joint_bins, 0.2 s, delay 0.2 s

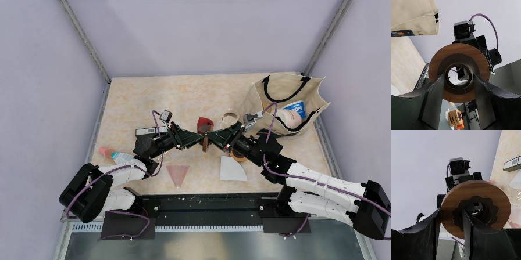R joints 53 51 28 27 2 77, 192 -9 296, 63 77 6, 20 -8 -98, 32. L joints -33 72 18 71 34 -82, 205 30 261, 38 -89 25, -36 10 93, 43. Camera -172 16 942, 51 4 -86, 0 -100 -4

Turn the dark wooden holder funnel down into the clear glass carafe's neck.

128 127 128 126 126 130 0 129 126 128 125 127 131 205
